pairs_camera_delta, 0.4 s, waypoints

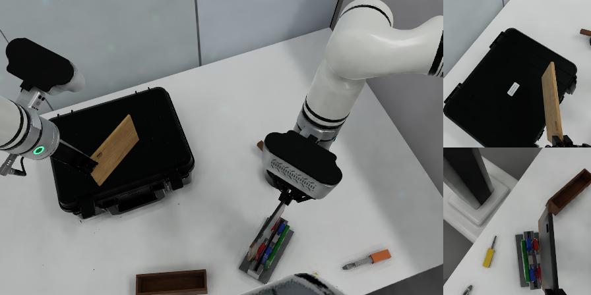R 111 84 677, -10 62 78, -81 -51 30, 5. L -219 26 655, 15 26 95, 85 47 -26, 5. Camera 841, 0 -48 -88

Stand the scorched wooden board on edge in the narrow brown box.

R: position x=-75 y=+36 z=-30 rotation rx=-3.5 ry=+12.8 rz=+19.2 grip=-5 | L: position x=+0 y=+0 z=+0 grip=-5
